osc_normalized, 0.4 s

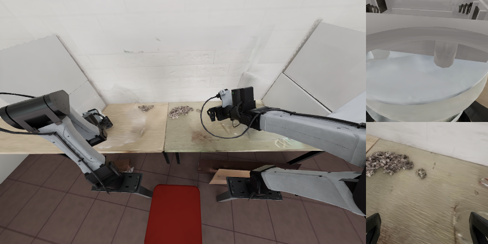R 338 -166 151, 73 33 -60, 41 -91 0, 98. L 333 544 35, 73 55 -41, 59 -80 -1, 66. Camera -87 -13 569, 63 4 -78, 4 -100 -2

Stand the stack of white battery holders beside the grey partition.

[0.000, 0.000, 0.000, 0.000, 0.000, 0.000, -1.00, -0.009, 0.005, -0.099, -0.005, 0.013, 0.005, -0.03]
